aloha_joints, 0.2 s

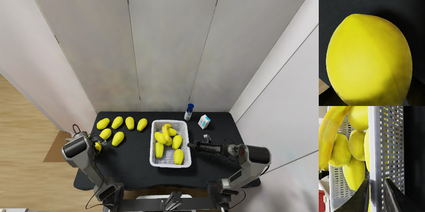R joints -8 95 -22 95 53 -79, 260 -166 104, 38 77 -52, -3 -55 -83, 14. L joints 35 108 -54 5 39 66, 246 498 31, -3 6 -100, -56 -82 -4, 64. Camera -125 70 977, 64 -3 -76, -2 -100 3
[0.612, 1.891, -0.944, 0.083, 0.681, 1.157, 0.64, -0.146, 1.654, -0.376, 1.660, 0.927, -1.384, 0.14]

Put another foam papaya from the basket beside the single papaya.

[0.612, 1.891, -0.944, 0.083, 0.681, 1.158, 0.78, -0.148, 1.654, -0.374, 1.658, 0.918, -1.375, 0.05]
